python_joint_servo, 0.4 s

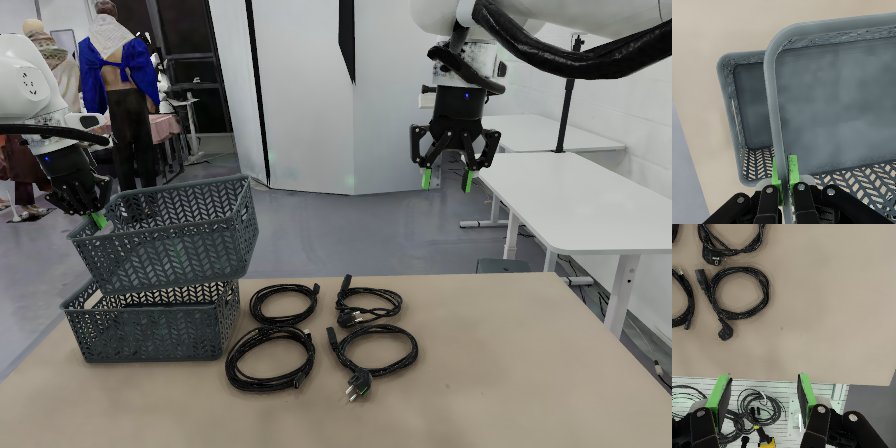R joints 14 6 0 -84 6 89 17, 554 -238 352, 0 9 -100, 0 -100 -9, 56. L joints 12 15 -8 -84 -9 102 6, 658 419 264, 7 -21 -97, 0 -98 21, 5. Camera -140 -63 569, 93 1 -37, 0 -100 -3
right.servo_j([0.251, 0.103, -0.004, -1.460, 0.108, 1.546, 0.289])
right.gripper.move(0.056)
left.servo_j([0.206, 0.258, -0.138, -1.459, -0.161, 1.777, 0.111])
left.gripper.move(0.005)

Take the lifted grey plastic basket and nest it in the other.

left.servo_j([0.210, 0.269, -0.135, -1.442, -0.163, 1.766, 0.119])
left.gripper.move(0.000)
